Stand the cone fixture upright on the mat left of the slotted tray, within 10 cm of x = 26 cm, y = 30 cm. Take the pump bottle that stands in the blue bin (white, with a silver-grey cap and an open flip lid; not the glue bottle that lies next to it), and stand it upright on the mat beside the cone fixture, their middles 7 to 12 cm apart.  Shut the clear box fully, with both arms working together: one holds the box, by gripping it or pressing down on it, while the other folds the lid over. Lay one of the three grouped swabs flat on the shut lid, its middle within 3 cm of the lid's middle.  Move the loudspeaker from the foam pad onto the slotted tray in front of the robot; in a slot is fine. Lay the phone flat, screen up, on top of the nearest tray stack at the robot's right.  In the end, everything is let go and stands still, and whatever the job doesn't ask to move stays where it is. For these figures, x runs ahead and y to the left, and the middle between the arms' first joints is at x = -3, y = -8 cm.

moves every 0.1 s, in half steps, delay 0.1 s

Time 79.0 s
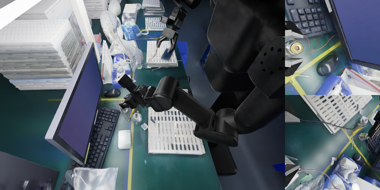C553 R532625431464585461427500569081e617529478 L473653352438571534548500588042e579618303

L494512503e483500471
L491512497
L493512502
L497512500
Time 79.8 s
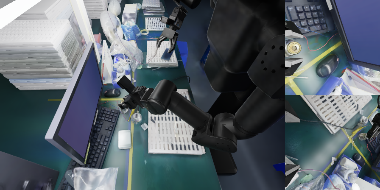C553 R532625431464585461427500569081e617529478 L472655353438571534548499588042e576618298

hold
hold
hold
L500502500499500501460
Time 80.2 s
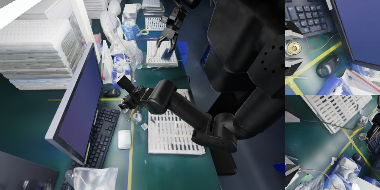C553 R532625431464585461427500569081e617529478 L472655353438571534548500588042e576618298

L500500500499500501460
L501502499500500500471
L501502499500500500477
L501500499500500500477
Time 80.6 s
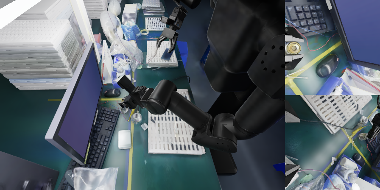C553 R532625431464585461427500569081e617529478 L472655353438570534548500588025e576617298

L501500499500500500477
L501478499
L501454499
L503436491
L501426487503498506490
L519432468e502498466
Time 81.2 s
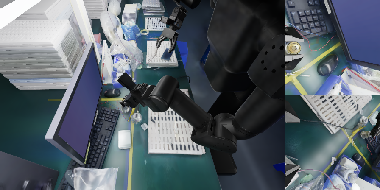C553 R532625431464585461427500569081e617529478 L474649351439572533548500588025e576617296

L532436454e511496450
L533440438
L533440444
L519460471
